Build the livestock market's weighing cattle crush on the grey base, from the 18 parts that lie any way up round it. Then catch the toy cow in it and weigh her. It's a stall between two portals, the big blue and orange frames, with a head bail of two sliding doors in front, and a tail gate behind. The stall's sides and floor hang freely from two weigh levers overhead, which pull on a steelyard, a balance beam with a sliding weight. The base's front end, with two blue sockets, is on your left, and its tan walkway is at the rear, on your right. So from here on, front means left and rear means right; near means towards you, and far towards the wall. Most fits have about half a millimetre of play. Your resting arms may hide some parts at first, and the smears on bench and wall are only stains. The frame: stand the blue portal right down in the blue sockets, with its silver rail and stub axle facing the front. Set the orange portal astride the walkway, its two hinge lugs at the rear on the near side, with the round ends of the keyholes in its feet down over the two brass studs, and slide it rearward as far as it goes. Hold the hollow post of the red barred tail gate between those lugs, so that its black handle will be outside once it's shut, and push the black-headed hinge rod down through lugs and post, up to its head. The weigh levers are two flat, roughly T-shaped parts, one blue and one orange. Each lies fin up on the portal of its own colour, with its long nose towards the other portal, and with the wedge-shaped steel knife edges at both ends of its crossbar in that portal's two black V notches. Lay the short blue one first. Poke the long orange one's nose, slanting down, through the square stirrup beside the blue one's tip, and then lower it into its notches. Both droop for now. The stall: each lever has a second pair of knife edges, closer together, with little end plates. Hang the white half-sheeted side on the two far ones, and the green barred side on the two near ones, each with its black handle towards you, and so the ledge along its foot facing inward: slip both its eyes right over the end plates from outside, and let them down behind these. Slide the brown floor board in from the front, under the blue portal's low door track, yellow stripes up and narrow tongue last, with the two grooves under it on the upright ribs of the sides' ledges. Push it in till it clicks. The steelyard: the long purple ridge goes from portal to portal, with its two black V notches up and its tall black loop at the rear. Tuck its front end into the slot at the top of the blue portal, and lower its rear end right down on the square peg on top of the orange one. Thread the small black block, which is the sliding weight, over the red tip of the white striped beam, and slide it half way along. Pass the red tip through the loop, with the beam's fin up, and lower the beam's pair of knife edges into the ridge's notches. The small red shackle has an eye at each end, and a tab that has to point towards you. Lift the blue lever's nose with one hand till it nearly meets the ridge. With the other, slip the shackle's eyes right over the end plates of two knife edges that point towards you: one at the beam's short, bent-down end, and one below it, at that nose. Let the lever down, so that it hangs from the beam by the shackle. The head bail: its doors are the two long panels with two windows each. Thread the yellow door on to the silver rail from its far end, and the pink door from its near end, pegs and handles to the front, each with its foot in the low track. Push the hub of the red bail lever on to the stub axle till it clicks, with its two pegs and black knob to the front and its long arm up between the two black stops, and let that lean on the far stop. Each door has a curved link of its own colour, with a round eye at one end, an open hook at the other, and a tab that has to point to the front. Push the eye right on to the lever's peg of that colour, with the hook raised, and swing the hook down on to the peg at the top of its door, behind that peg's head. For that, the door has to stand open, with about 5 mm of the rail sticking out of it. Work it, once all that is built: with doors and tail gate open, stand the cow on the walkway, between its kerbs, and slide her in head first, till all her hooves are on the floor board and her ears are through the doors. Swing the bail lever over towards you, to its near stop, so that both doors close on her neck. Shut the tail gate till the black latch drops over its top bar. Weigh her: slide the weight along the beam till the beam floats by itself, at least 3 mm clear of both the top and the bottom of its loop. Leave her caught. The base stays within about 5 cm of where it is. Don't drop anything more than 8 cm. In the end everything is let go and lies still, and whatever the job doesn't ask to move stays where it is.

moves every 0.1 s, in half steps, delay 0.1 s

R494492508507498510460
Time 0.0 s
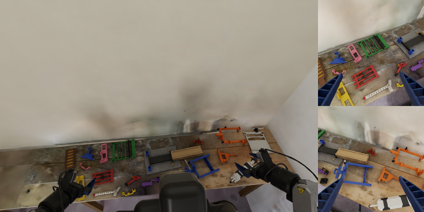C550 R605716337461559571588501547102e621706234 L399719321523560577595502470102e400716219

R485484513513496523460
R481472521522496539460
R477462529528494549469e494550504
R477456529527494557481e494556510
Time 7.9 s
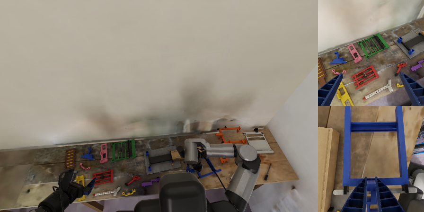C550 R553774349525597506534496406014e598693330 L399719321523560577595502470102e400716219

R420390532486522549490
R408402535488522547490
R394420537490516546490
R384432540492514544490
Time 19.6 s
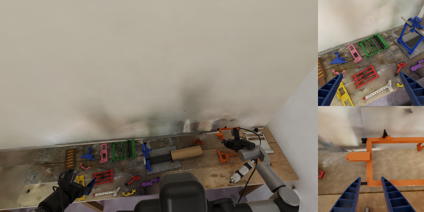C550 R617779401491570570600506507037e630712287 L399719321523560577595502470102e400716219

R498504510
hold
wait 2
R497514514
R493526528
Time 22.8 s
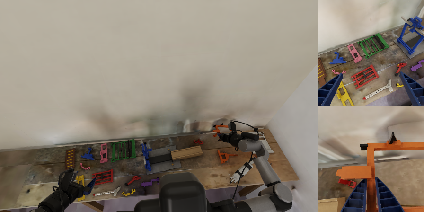C550 R600767406468565569593534511014e627717293 L399719321523560577595502470102e400716219

R399412473500492538490
R395416471500494536490e501512488
R392424467498494536490e499520488
R386428462500494536490
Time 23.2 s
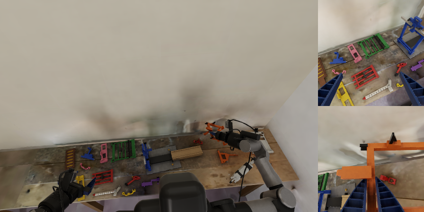C550 R579751400448554566579560513014e628717290 L399719321523560577595502470102e400716219

R384438460498496538490
R380444456496496538490
R378456452496494540490
R376462450496494540490e486548493
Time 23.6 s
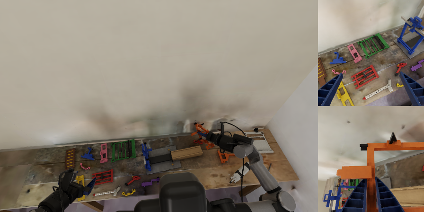C550 R555739391433540563559580512014e628721287 L399719321523560577595502470102e400716219

R377482446492496544490
R373486444494496548490
R389510446492494550490
R402522451490494548490
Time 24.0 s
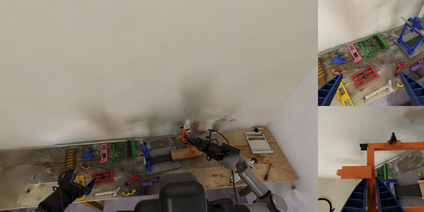C550 R530737381422520560530595507014e623734285 L399719321523560577595502470102e400716219

R431534469488498543490
R451536478490496540490
R478546495491500524490
R494550504496502508490
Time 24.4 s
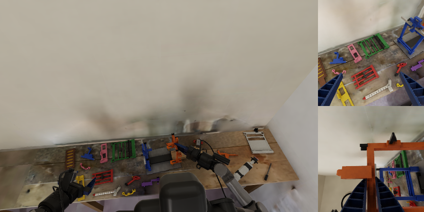C550 R517744374417501556502600501014e611752279 L399719321523560577595502470102e400716219

R502528504e473524487
R502506504e486512493
R504492506
R502494504
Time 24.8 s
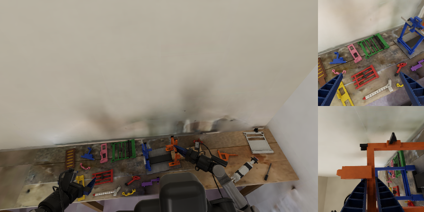C550 R516750374417501556500600499014e606757276 L399719321523560577595502470102e400716219

R502494504
R502494504
R502496502
hold
hold
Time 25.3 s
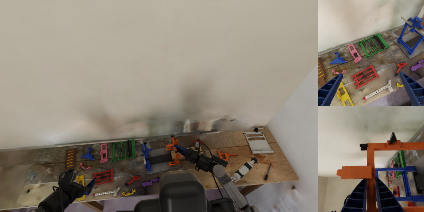C550 R517749374417500556500600499014e606757276 L399719321523560577595502470102e400716219

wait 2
R498502500
R498504500500498502490
R496508500
R498510504500498500490
R496508502
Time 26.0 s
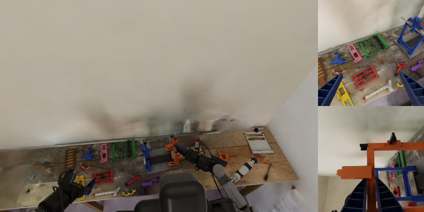C550 R516750374417499556499600500014e604758276 L399719321523560577595502470102e400716219

R498508502
R500508500
R500510500500498502490
R500510500
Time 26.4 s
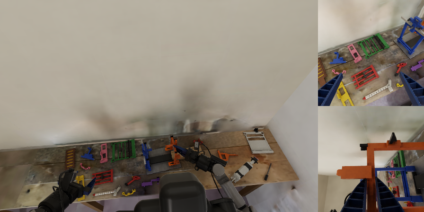C550 R516751374416499555499600500014e603759276 L399719321523560577595502470102e400716219

R500510500
R500508500
R500510500
R500510500
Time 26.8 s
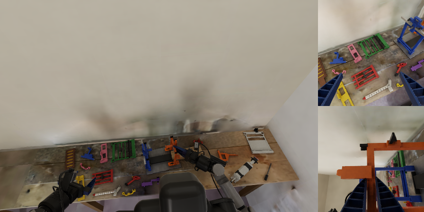C550 R516753374416498555498600501014e602760276 L399719321523560577595502470102e400716219

R500510498
R500510498
R500512500
R500512500
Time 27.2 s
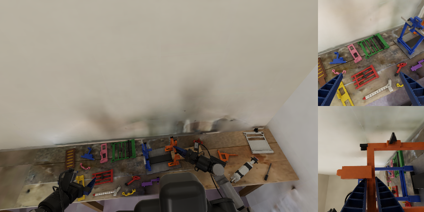C550 R516754374416498555498600501014e601760276 L399719321523560577595502470102e400716219

R500500500
R500500500500500500490
hold
hold
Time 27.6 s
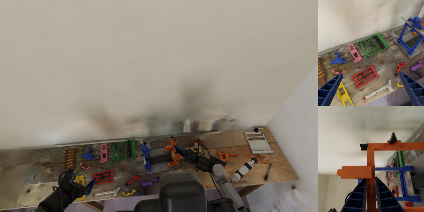C550 R516754374416498555498600501014e601761275 L399719321523560577595502470102e400716219

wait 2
R500500500
R500500500498500498490
hold
R498496498
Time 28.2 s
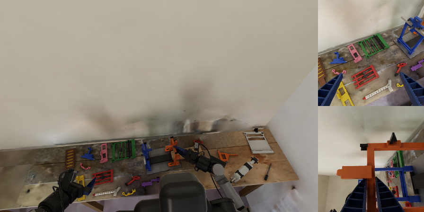C550 R516754375416499555498600500014e601760276 L399719321523560577595502470102e400716219

hold
hold
hold
hold
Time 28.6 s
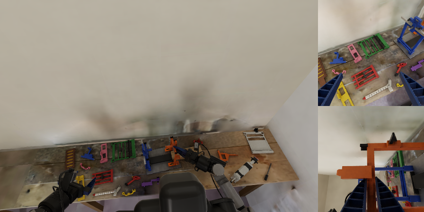C550 R516754374416499555498600500014e602760276 L399719321523560577595502470102e400716219

hold
hold
R500504500
R500506500
R502510500
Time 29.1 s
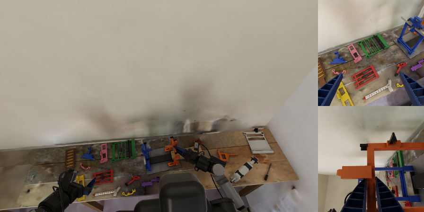C550 R516754374416499555499600501014e602760276 L399719321523560577595502470102e400716219

R502510500
R502510500
R500500500
hold
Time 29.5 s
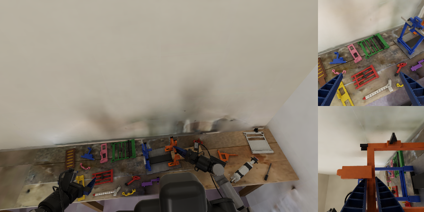C550 R516754374416498555498600501014e601760276 L399719321523560577595502470102e400716219

hold
hold
hold
R500504500
R500506500
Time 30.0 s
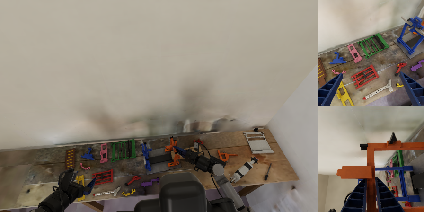C550 R516754374416499555499600500014e601760276 L399719321523560577595502470102e400716219

R500510500
R500510500
R500508500
R502508500
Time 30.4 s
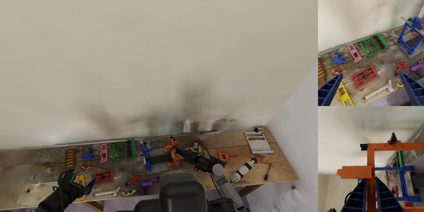C550 R516754374416498555498600501014e601761275 L399719321523560577595502470102e400716219

R502508500
R500508500
R500508500
R502506500
R502506500
R500506500
R500506500
R502504500
R502504500
hold
R500504498
hold
R500502500
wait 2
R498500500
R498500502
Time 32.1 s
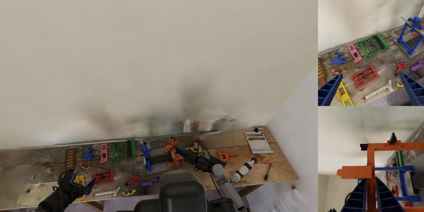C550 R516754374416498555498600500014e601760275 L399719321523560577595502470102e400716219

R500500502
hold
R502500502
R504500500
hold
hold
R502500498
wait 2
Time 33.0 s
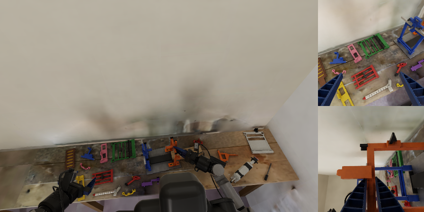C550 R516755374416499555499600500014e601760275 L399719321523560577595502470102e400716219

R500500500
R500504500
R500506500
R500506500
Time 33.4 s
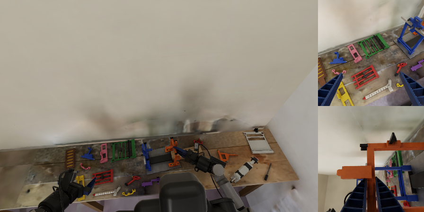C550 R516755374416499555499600500014e601761275 L399719321523560577595502470102e400716219

R500508500
R500508500
R500508500
R500508500
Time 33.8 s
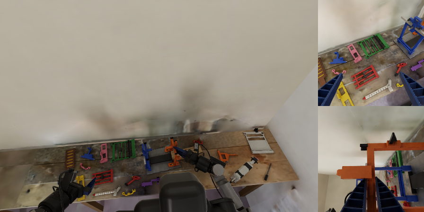C550 R516756374416498555498600501014e600761275 L399719321523560577595502470102e400716219

R502508498
R502506498
R502506498
R500506498
R500506498
R500506498
R500504498
R500504498
R500504498
R500500500
hold
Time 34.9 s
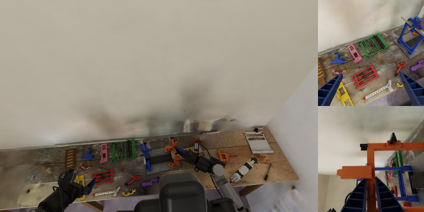C550 R516756374416498555498600500014e600761275 L399719321523560577595502470102e400716219

hold
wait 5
R502498500500500498490
R502498502502502494490
R504498502
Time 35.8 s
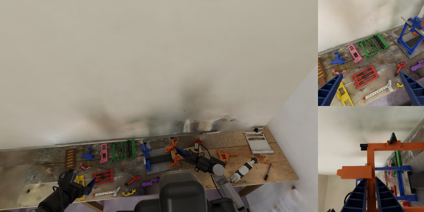C550 R516756374416500555500600500014e601761275 L399719321523560577595502470102e400716219

R506498500
R508498502
R508498502
R510498502
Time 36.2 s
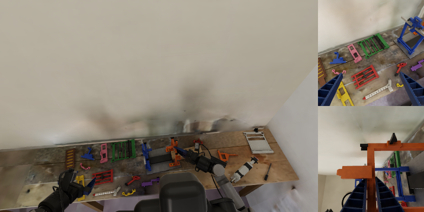C550 R517756374417500555501600501014e602760275 L399719321523560577595502470102e400716219

R510498502
R512498505
R510498504
R506498502
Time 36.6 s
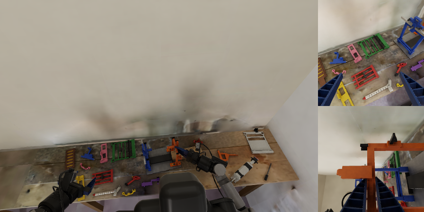C550 R519756375417500555501600501014e602760275 L399719321523560577595502470102e400716219

hold
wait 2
R502498502500502500514
R502498500500502500508
R500498498500500500505
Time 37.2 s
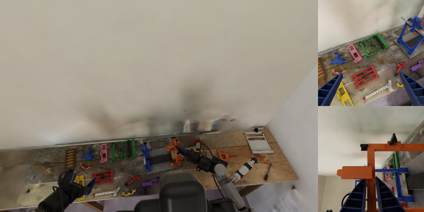C550 R519756375417501556501600501019e602760275 L399719321523560577595502470102e400716219

hold
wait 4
R510500493
R521500485
R533502478
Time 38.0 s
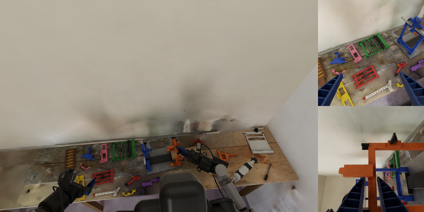C550 R521756374417500556501600501022e603759273 L399719321523560577595502470102e400716219

R541500474
R529502483
R510502495
hold
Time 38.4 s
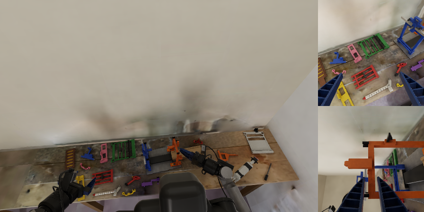C550 R527756370417501556501600501022e604758268 L399719321523560577595502470102e400717219

hold
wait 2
L506498504510508497460
R500500500502500498500 L509494510520516493460
R502500500504500496500 L513488519535524484460e512544501
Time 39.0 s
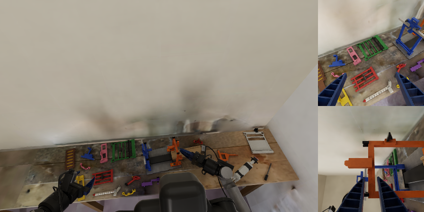C550 R527756370417501556502600501022e604758268 L400718322527556578594503466078e400719220

R502500500504500494500 L519484523547530480460e514558509
R502500500506500494500 L517488525551526475464
R504498500506502492500 L521484529555524473481
R506498498506502492500 L518484535558520469495
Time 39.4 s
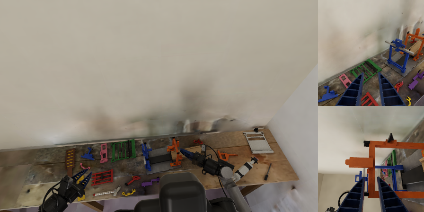C550 R527755370417502556505600505022e605758268 L404715326549522584586506449023e403734224

R506496496508500490500 L518486537558514467500e533596556
R506498498510500491500 L516494547554502463500e555598553
R508496498511500489500 L513506555548494456500
R510496497511500489500 L520534571530480459500
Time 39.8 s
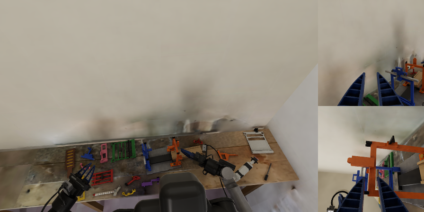C550 R528755370418504556512599511022e606757267 L407713335553476581584508447020e412754234

R512494497513500489500 L524558587508468462500
R514494497513502487500 L536582578479470487500
R514492497513502487500 L543598566458476508500
R516492495513500487500 L538596544451484524500
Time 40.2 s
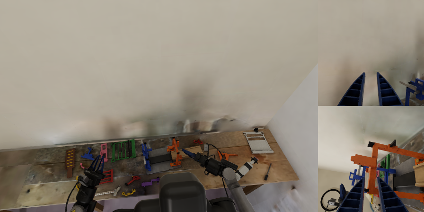C550 R531754369418506557520596518022e608755266 L411728352529471591594492467020e427765237

R518492495513500487500 L537586528452492532500
R518492495513500487500 L525572515460498534500
R518492495513500487500 L524560507466504532500e419418474
R520490495513500485500 L516550503471504529500e428426488
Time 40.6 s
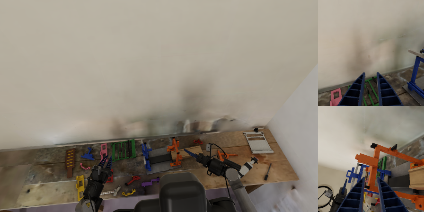C550 R534752368419508558529592527022e610753264 L417744358525507596597503474020e416753228

R520490493513500485500 L514546501473504527500
R522490493513500487500 L508546500475504529500
R522490493513500487500 L506550500472508531500
R522490493513498487500 L502560500464512538500
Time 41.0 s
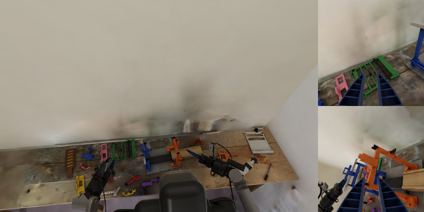C550 R538750366420511559537586535022e612751262 L418755358524532592594517470020e404741229

R522490493513498487500 L500562500460514546500
R524488495513500487500 L500558496459516550500
R524488493513500487500 L501556490459518550500
R524488493513500487500 L501548484462520548500
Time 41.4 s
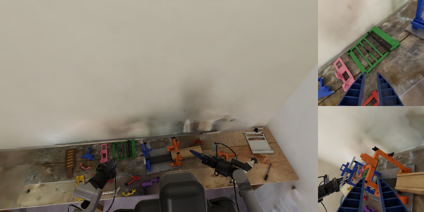C550 R543747365420513559545578543022e614749261 L417769357516564575581535453020e392731241

R524488493513498485500 L501542480462522546500
R522488493511498485500 L501532480468518536500
R524488493511500487500 L497524482474514531500
R524488493513498487500e498500492 L497520484477512525500
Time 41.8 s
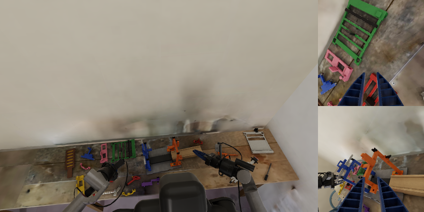C550 R548745363421517559552570549022e615746259 L417777352502584554562541433020e385717257

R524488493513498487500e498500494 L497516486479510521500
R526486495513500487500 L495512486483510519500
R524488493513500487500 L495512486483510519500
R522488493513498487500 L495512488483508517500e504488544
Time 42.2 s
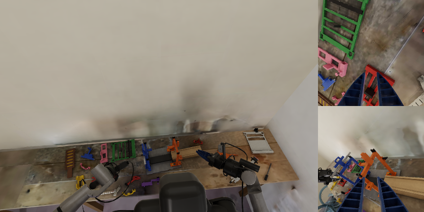C550 R553743362422519560558560556022e616745257 L416781348491591541550539423020e384711267

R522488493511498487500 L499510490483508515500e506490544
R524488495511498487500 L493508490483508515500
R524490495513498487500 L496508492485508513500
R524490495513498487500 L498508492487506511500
